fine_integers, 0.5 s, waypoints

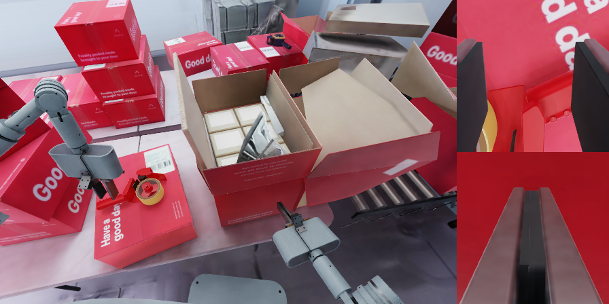R 416 -127 226, 86 38 -34, 41 -91 1, 0. L 377 419 317, -20 0 -98, -2 100 0, 32. Base. Head 6 50. Camera 125 5 861, 63 8 -77, 9 -100 -3
41586,-12706,22573,-23421,-5074,-16481,0,37706,41915,31750,301,-29407,-38,3241,0,0,0,993,8801

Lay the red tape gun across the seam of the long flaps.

41596,-12679,22574,-23406,-5092,-16484,0,37507,41897,31950,375,-29400,-78,3141,-1,0,7,987,8782
